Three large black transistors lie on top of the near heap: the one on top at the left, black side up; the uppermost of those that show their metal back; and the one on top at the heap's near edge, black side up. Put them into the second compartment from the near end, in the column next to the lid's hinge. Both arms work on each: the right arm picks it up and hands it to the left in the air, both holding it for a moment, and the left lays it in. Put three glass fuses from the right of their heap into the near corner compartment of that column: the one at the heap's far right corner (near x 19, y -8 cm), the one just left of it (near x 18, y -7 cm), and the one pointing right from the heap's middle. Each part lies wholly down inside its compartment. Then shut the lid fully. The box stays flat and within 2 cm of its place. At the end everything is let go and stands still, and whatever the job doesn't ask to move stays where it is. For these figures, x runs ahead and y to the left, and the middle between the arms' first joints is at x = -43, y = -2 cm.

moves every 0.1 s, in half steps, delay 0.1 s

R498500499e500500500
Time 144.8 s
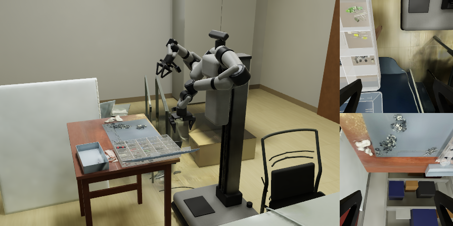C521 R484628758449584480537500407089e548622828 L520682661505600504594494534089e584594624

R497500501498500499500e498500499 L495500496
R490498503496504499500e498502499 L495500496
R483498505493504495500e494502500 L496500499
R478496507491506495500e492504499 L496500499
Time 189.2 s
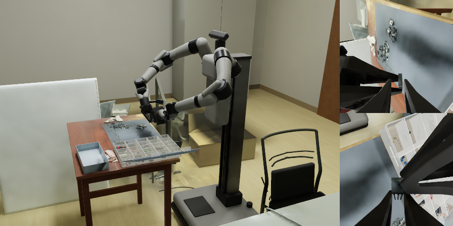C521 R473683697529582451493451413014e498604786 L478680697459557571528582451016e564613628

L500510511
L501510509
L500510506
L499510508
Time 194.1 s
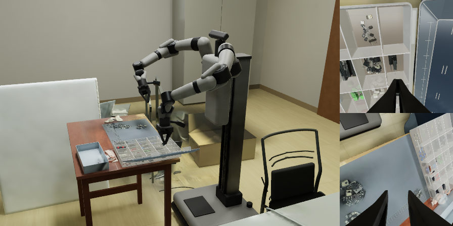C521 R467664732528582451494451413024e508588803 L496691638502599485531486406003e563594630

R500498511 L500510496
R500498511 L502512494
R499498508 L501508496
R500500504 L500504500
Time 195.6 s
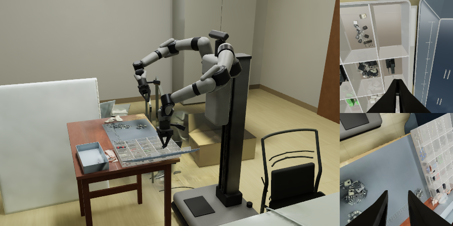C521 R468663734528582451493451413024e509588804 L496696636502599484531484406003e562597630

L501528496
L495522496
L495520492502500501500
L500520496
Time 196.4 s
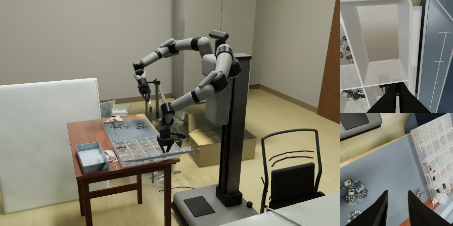C521 R468663734528582451493451413024e509588804 L497706634503599485531485406003e560603630

L498506499
L498506499
L498506499
hold
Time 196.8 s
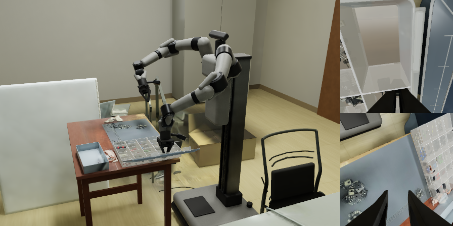C521 R468663734528582451493451413024e509588804 L497707634503599485531485406003e559604630

hold
hold
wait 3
L501500498500500500514
L501500498500500500507
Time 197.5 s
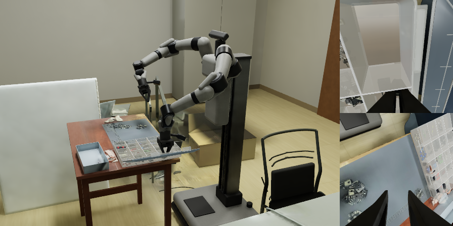C521 R468663734528582451493451413024e509588804 L497708634503599486531486406005e559605630

L501498498
L501496498
L499472504
L499450508
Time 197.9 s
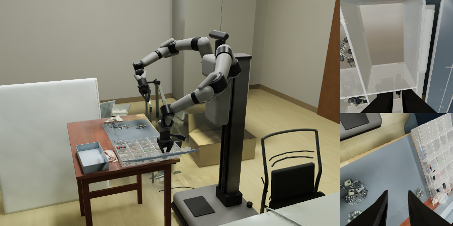C521 R468663734528582451493451413024e509588804 L497708634503599486531486406010e559604630

L494422511499498502500
L490408509499496502500
L475428521506484502505
L462452529510472502505
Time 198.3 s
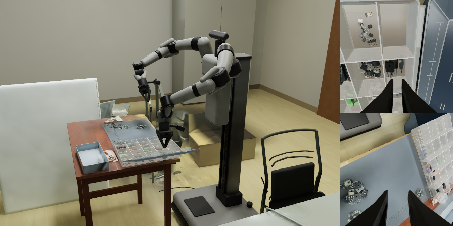C521 R468663734528582451493451413024e509588804 L495694638502599488535488407011e561597630

L453478534514466503500
L448492536514466503500
L446496538514464503500
L451502540516466502500
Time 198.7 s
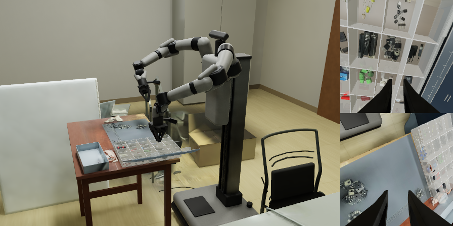C521 R468663734528582451493451413024e509588804 L486689643503600498556497417014e558596631

L451502540516466502500
L450500537514464503500
L451500542514466503500
L453500540516466502500
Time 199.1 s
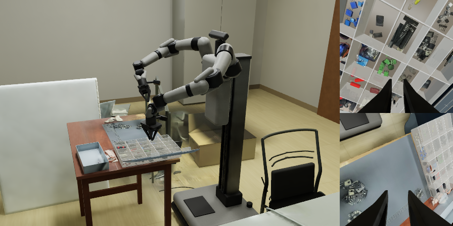C521 R468663734528582451493451413024e509588804 L476690650500600509575506435014e554600633

L452500538516464502500
L452498538515466501500
L453498540515466501500
L451498542516466502500
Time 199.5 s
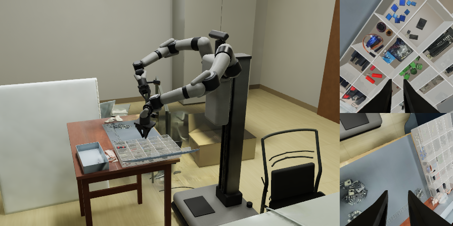C521 R468663734528582451493451413024e509588804 L466690657494598519589513457014e550604635

L451500542516466502500
L451500540516464502500
L450498543516466504500
L449498541516466504500
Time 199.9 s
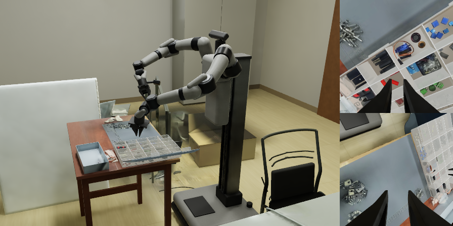C521 R468663734528582451493451413024e509588804 L457690664488596526597517483014e546608638

L449498541518466504500
L451498542518464504500
L451498542516464502500
L450498543516466502500
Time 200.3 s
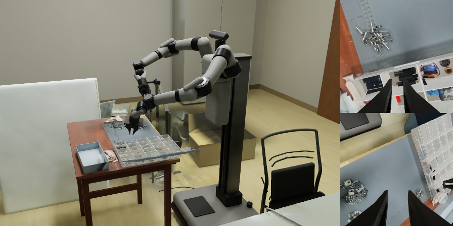C521 R468663734528582451493451413024e509588804 L447690670478592532597520510014e542613641

L447496545516466504500
L450498543516466504500
L452498544516466504500
L452498544518466502500
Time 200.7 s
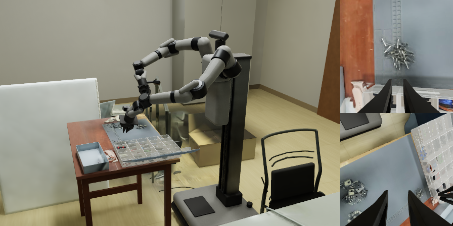C521 R468663734528582451493451413024e509588804 L437690677467588534591520537014e537618648

L450498543518466502500
L450498543516464502500
L450504548516466502500
L449508552518468504500
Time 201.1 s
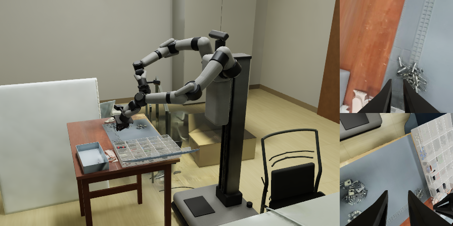C521 R468663734528582451493451413024e509588804 L426690683457584533578516561014e531622657

L456524544512476502500
L466534534506486500500
L479522528506494502500
L484516526
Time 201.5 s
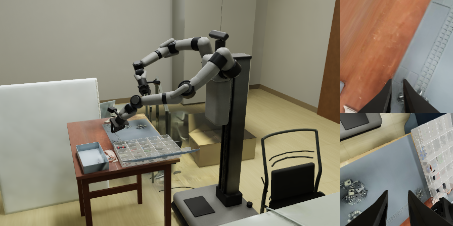C521 R468663734528582451493451413024e509588804 L419696688451581531567512574014e525624669

L484518515
L488522515
L493518525
L495508526
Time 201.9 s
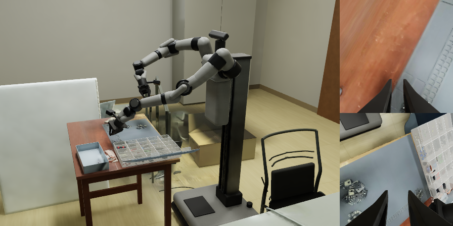C521 R468663734528582451493451413024e509588804 L415700688449580530565513575014e522624676

L501506515
L500502504
L499500497
L501502492
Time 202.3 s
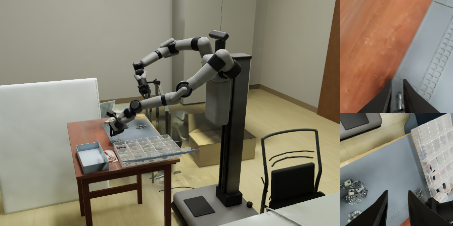C521 R468663734528582451493451413024e509588804 L416703692450580533566511574014e522627678

L501504492
L502504494
L500502496
L498498495
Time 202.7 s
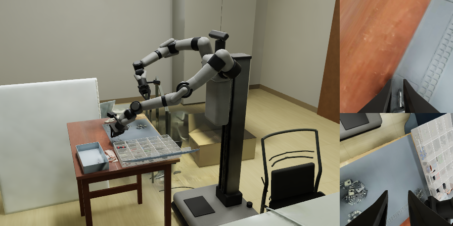C521 R468663734528582451493451413024e509588804 L417704691450580533566511574014e522627677

hold
L496494499
L494494498
L494494498
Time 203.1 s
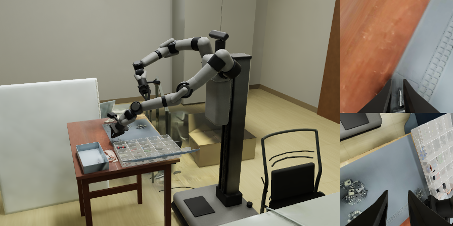C521 R468663734528582451493451413024e509588804 L417705690450580533566511574014e522627677

L497496501
L499496502
L498496499
hold
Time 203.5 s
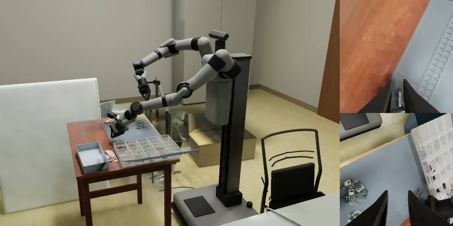C521 R468663734528582451493451413024e509588804 L417705691450580533566510574014e522627677

hold
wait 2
L500502500
L503508499
L505512498
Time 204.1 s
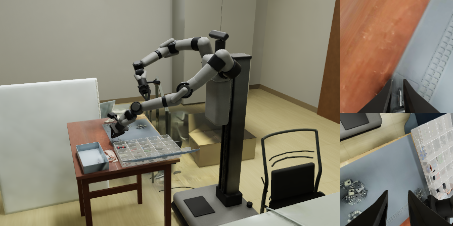C521 R468663734528582451493451413024e509588804 L417705690450580533566511574014e522628677

L508514496498500499500
L511518493
L512518492
L511516493
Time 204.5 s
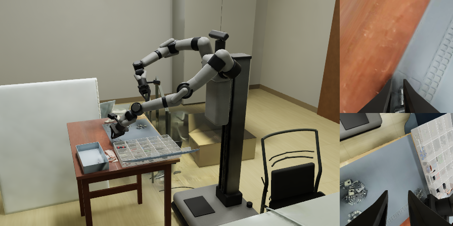C521 R468663734528582451493451413024e509588804 L418706689449580532566512574014e523628676

L510516495
L508514495
L508512496
L508512496
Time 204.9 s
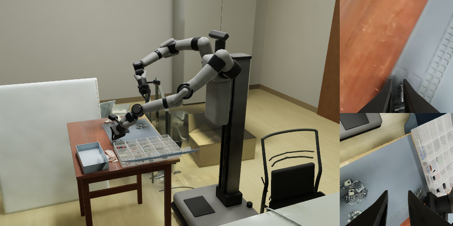C521 R468663734528582451493451413024e509588804 L419708688449580532566512574014e523629676

L508510496
L505508498
L503506497
L504506501
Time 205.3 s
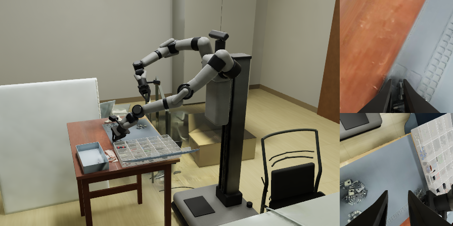C521 R468663734528582451493451413024e509588804 L420709688450581531566513574014e524629675

L504506501
L504504501
L503504503
hold
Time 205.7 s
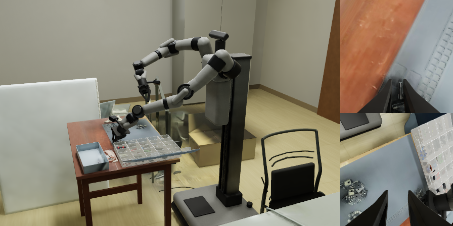C521 R468663734528582451493451413024e509588804 L420709688450580532566512574014e524629675

hold
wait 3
L503502499
L504502500
hold
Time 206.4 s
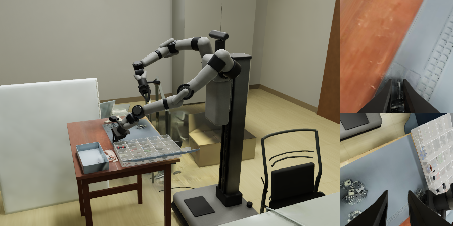C521 R468663734528582451493451413024e509588804 L420710688450580532566512574014e524629675

L501500498
L501502498500500500495
L501500498500500500495
L502502501500500500495
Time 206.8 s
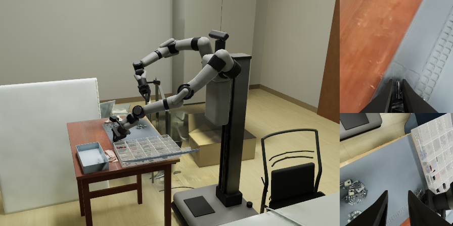C521 R468663734528582451493451413024e509588804 L420710688450580532566512574010e524629674

L501500498500500500495
L501500498500500500495
hold
hold
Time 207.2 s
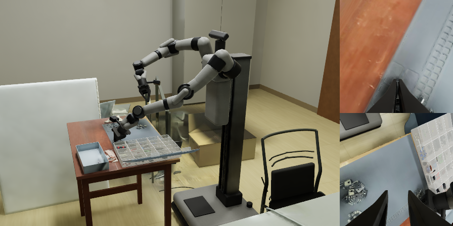C521 R468663734528582451493451413024e509588804 L420710688450580532566512574003e524629674

hold
L500500500500500500507
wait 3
L497494501
L494490504
L492482510
L490474516
L491462514
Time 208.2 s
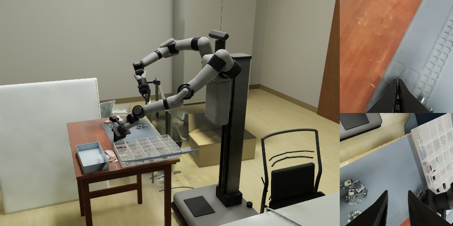C521 R468663734528582451493451413024e509588804 L420709688450581532566511574003e524629674

L492454510
L503446492493512502500
L514444480489520500500
L527446472487528500500
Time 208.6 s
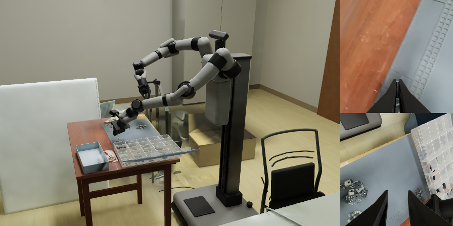C521 R468663734528582451493451413024e509588804 L420700691451581534571514569003e525625669

L534448472485532499500
L547464466485534499500
L554474464485534499500
L562488459485536499500
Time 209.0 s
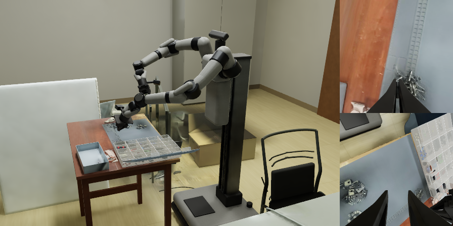C521 R468663734528582451493451413024e509588804 L428691686460584536585520549003e531621656

L564492460485536499500
L538494471492520499500
L536494473491522501500
L551492476489532500500
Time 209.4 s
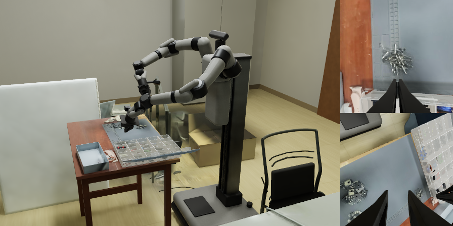C521 R468663734528582451493451413024e509588804 L439691679467587536593523530003e538616646

L539494480490522498500
L538494467489520500500
L553492473487532500500
L539494480490524498500
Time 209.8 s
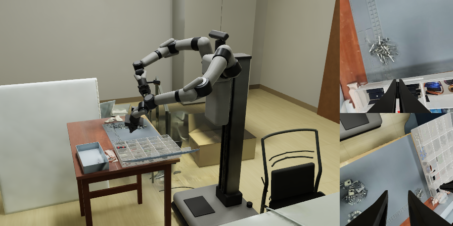C521 R468663734528582451493451413024e509588804 L448690675474590536596524510003e543612640

L536494471490522498500
L553492473487532500500
L539496480492522499500
L538496471490520498500
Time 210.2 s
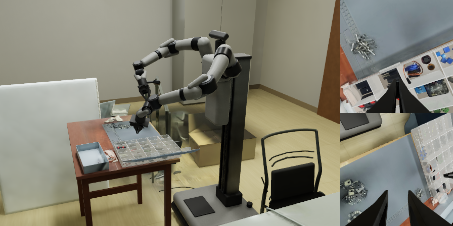C521 R468663734528582451493451413024e509588804 L458690670480592534597524490003e549608636

L553492473487532500500
L540494478490522498500
L539496470489520500500
L552494470487532500500
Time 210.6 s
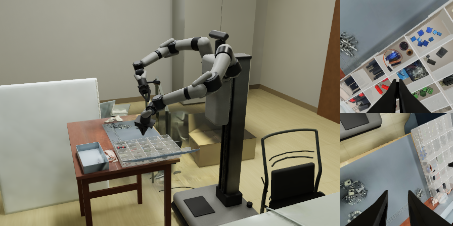C521 R468663734528582451493451413024e509588804 L466689665485594530594523474003e553604633

L539494480490522498500
L536494473489520500500
L551494472487532500500
L538496478490522498500
